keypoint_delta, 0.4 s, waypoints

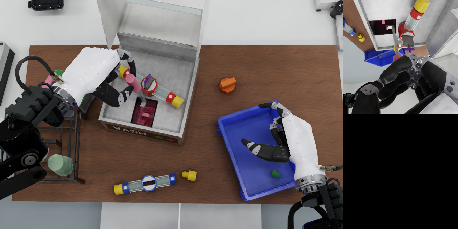R 147 798 194, -85 24 47, 45 -14 88, 72, tips -57 98 189, -59 187 202, -63 120 151, -83 124 141, -103 129 132. L -95 718 263, 74 68 -2, 17 -15 97, 17, tips 36 117 188, 39 172 198, 43 127 147, 64 131 139, 85 135 132. Camera 976, -3 96 26, 100 3 0

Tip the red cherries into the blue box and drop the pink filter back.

R500500500498501496502500504t500500500i500500500 L503511500498502482504496515t500499500i500501500m500500500
